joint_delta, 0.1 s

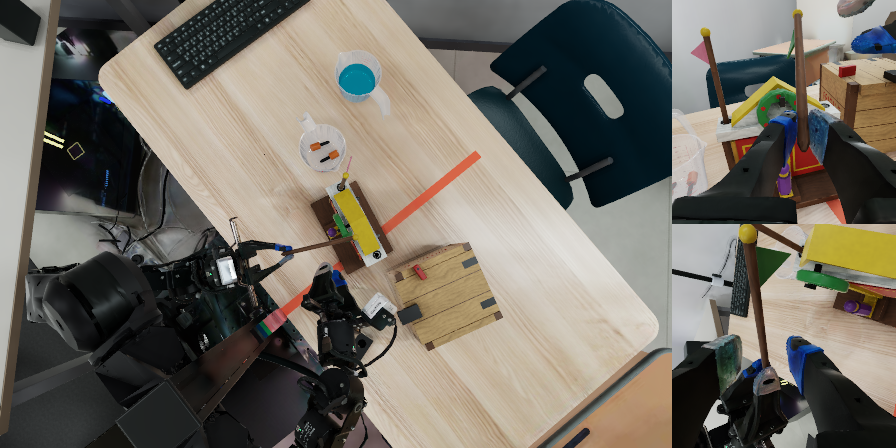R joints -12 22 -19 125 67 -21 -46, 230 11 238, 48 74 -48, 14 -60 -79, 28. L joints 35 -25 26 89 -6 9 -51, 192 77 190, 90 -41 14, -41 -91 -7, 7. Camera 251 21 1074, 4 5 -100, 78 -62 0

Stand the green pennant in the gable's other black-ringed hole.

L473498507477501475490493
